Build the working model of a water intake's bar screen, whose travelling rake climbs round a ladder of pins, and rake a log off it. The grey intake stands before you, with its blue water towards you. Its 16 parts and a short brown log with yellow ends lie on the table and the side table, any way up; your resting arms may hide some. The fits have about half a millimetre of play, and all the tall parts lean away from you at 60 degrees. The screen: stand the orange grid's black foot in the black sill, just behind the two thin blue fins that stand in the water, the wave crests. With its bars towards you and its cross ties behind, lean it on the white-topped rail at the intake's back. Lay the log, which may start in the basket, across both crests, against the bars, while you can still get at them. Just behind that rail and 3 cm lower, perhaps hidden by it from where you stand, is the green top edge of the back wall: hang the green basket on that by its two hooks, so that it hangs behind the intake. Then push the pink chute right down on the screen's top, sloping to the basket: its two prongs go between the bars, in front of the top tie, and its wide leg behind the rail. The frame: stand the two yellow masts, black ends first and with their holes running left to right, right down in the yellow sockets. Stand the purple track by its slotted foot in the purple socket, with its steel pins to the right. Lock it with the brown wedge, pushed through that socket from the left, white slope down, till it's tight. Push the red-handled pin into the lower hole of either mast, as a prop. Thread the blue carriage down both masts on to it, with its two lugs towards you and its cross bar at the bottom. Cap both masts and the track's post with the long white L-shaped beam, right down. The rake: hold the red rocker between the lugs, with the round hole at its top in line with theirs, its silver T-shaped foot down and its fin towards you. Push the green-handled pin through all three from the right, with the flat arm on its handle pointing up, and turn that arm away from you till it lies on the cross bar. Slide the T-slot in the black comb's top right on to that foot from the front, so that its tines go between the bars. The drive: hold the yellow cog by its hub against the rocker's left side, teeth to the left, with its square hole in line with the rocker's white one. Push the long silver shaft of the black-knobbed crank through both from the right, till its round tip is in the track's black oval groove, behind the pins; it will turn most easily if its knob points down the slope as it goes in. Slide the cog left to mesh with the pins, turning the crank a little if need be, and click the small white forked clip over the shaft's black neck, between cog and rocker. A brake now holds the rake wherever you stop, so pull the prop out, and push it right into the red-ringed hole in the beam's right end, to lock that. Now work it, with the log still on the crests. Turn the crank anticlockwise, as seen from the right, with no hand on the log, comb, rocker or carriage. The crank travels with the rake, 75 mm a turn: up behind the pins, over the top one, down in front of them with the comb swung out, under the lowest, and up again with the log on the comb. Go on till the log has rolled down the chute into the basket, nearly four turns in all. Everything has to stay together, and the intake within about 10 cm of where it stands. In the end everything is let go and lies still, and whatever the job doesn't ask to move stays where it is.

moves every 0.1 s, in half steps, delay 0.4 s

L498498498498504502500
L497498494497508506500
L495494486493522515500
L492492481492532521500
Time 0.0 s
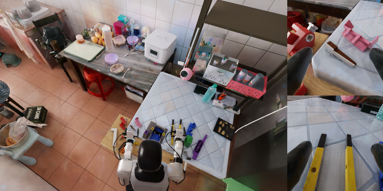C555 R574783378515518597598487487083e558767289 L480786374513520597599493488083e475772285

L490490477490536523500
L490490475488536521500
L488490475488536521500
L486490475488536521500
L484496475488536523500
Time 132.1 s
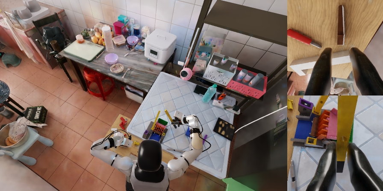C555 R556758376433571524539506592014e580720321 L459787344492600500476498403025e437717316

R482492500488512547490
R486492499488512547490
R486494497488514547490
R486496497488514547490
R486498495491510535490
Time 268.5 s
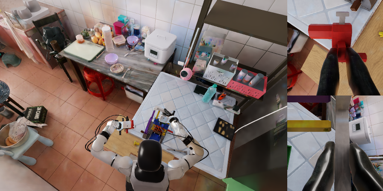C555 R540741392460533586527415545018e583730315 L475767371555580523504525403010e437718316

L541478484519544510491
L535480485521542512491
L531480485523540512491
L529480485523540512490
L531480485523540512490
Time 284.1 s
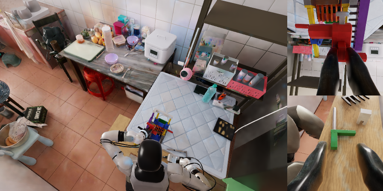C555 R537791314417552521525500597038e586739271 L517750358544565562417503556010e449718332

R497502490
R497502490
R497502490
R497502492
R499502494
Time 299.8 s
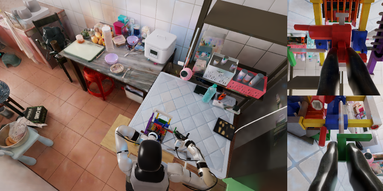C555 R560757356447530579526416549012e589735276 L531756360536560572411499546010e471715340

L505506508
L505506508
L505504506
L504502502
L502502500
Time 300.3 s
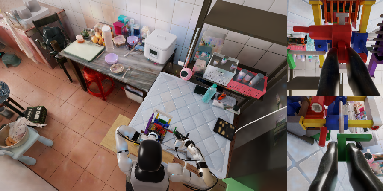C555 R560757356447530579525416549012e589735276 L532757361536560572411499546010e471716341

hold
hold
R498502500 L502504504
L503504510
R496502500 L505504512
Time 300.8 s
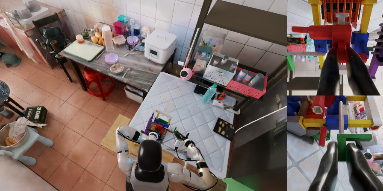C555 R560757356447530579525416549012e589735276 L532758361536560572411498546010e472716341

R494502501 L505504510496498502491
R496502500 L503504506494498503491
L502504504492498505491
L502498504
L502498504
hold
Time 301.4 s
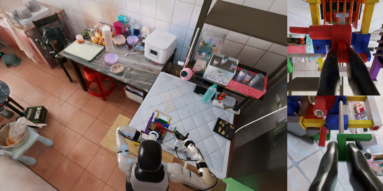C555 R560757356447530579525416548012e589735276 L533759363535561571411498546010e472716341

L500496502
hold
hold
hold
hold
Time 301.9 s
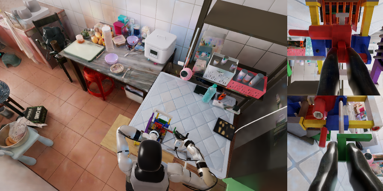C555 R560758356447530579525416549012e589735276 L533759363534563570411498545010e473716341

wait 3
R496500502
R492500505
R492500505
R490500503
R490500503
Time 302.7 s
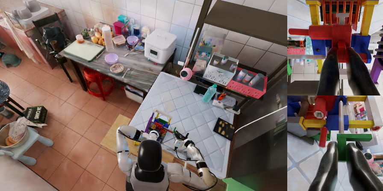C555 R560758356447530579525416548012e589735276 L533759363534563570411498545010e473715341

R490500503
R490500503
R492500503
R490500503
R490500503
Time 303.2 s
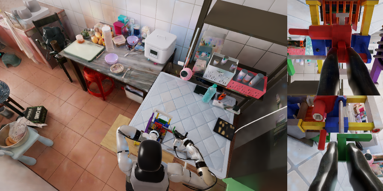C555 R558757357447530579525416548012e589736277 L533759363534563570411498545010e473715341

R490500505
R492500505
R494500503
R496500500
R496498500
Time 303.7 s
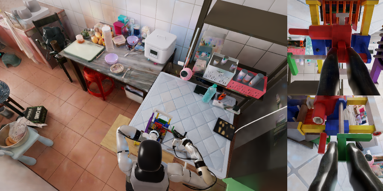C555 R556757358447530579525416549012e589736277 L533759363534563570411498545010e473715341

R496498500
R496498500
R496498500
hold
hold
hold
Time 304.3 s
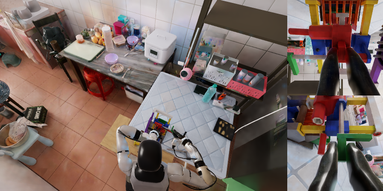C555 R556757359447530579526416549012e589737278 L533759364534563570411498545010e473715341

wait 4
R487498507502498498490
R477498512
R469498515
R467500513
R467500513 L502502500500502500514
R467500513 L502502500500502500509
R471500513 L500502500500500500506
R475500510 L496502500
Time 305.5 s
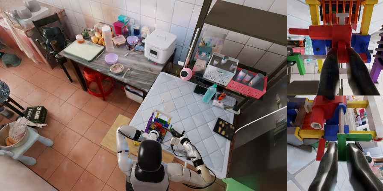C555 R553757361447530579524416548012e589738280 L533759364534563570411498545010e473715341

R479500508
R482500506
R486498503
R488498503
R488498503
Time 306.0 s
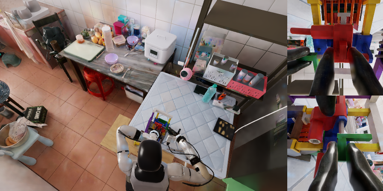C555 R547757364447530579525416548012e588740285 L534759363535563570411499546019e473715341

R486496503
R486496503
R486496503502498500490
R486496503
R486494503
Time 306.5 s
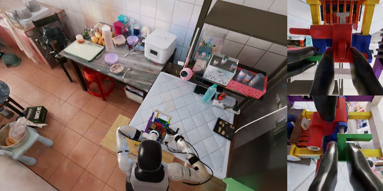C555 R544757365447530579525416548012e588742287 L533759364534563570411499545019e473716341

R484494501
R482494502
R486494499504496500490
R488494499
R490494497
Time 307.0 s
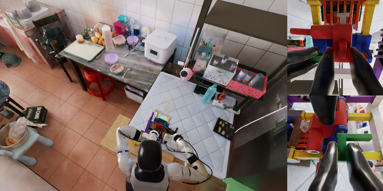C555 R543757366447530579525416548012e587742288 L533759364534563570411499545019e473716341

R490494497
R490494497
R490494497
R490494497
R492494499
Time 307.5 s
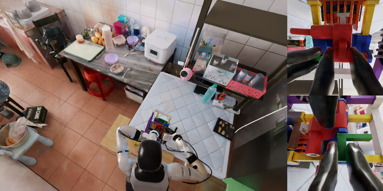C555 R542757366447530580524416548012e587743289 L533759364534563570411499545019e473716341

R494494499
R494494499
R494496499
R494496499
R494496499
R494496499
R494496499
R494496499
R494496499
R494496499
R496496498
R496498500487498507490 L500500500500500500506
R498500504473498515490 L500500500500500500506
R500502502462498520490 L497494494
R502502500458500522490 L495488486
R502502500458500522490 L492482481
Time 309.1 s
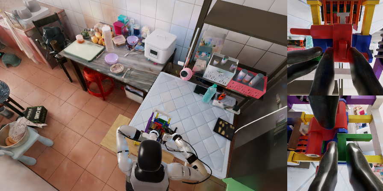C555 R541757366447530579524416548012e587743289 L533759364534563570411499545020e473715341

R502502500458500522490 L492478477
R502502500458500524490 L489476473
R502502498456502524490 L487474469
R502502498456502524490 L485490471494506505540
R502502498456500522490 L486508475491512509540
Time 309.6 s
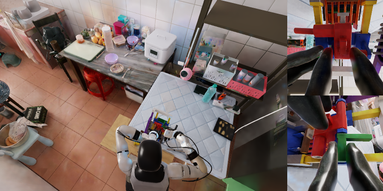C555 R541757367442543569532434568012e587741294 L532757362534563570411498545024e472715340

R502502498456500522490 L479528474484520520540
R502502498456500524490 L473540468478526524525
R502502498454502524490 L467548465475530530513
R502502498454502524490 L464552461475532530500
R502502498454502524490 L464552461475532530500
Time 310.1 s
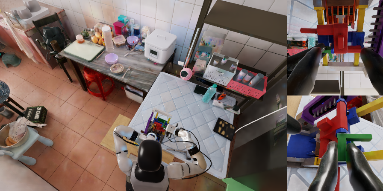C555 R541757366434553554540463584012e587739300 L528755357535566567413497548063e468712339

R502502498456502524490 L463552465475530530500
R502502498454502524490 L463550465475530530500
R502502498454502524490 L461550466475530530500
R502500500454502524490 L461548466475528530500
R502500500454504522490 L459548468477528532500
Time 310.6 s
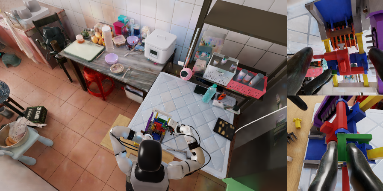C555 R541758366426556537542496591012e585737307 L522764349533582547427490568082e464710337

R502500498454504522490 L461546468477530530500
R502502498454504524490 L459546468477530530500
R502502498456504522490 L461544470477528528500
R502500500460504520490 L465538473480522526500
R502502500467502515490 L470532479484518522500
